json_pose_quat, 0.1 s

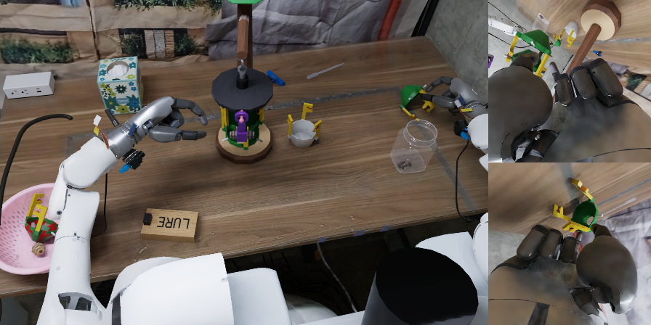R 678 -518 95, 59 42 -69, -56 83 2, 24, tips -76 -136 233, -73 -170 233, -35 -137 137, -14 -139 133, 0 -145 126. L 507 139 246, -17 -83 -53, 98 -20 0, 24, tips -79 142 215, -77 174 214, -43 145 119, -22 148 117, -5 154 112. Camera -173 166 968, 61 -11 -78, -17 -99 0
{"right": {"position": [0.678, -0.518, 0.095], "rotation": [0.373, -0.267, 0.880, 0.124], "gripper": 0.024, "thumb": [-0.076, -0.136, 0.233], "index": [-0.073, -0.170, 0.233], "middle": [-0.035, -0.137, 0.137], "ring": [-0.014, -0.139, 0.133], "little": [0.000, -0.145, 0.126]}, "left": {"position": [0.507, 0.139, 0.246], "rotation": [0.309, 0.677, 0.553, -0.376], "gripper": 0.024, "thumb": [-0.079, 0.142, 0.215], "index": [-0.077, 0.174, 0.214], "middle": [-0.043, 0.145, 0.119], "ring": [-0.022, 0.148, 0.117], "little": [-0.005, 0.154, 0.112]}}

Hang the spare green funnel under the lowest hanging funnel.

{"right": {"position": [0.682, -0.516, 0.092], "rotation": [0.373, -0.266, 0.880, 0.124], "gripper": 0.027, "thumb": [-0.075, -0.137, 0.233], "index": [-0.073, -0.169, 0.232]}, "left": {"gripper": 0.027, "thumb": [-0.079, 0.142, 0.214], "ring": [-0.022, 0.148, 0.118]}}
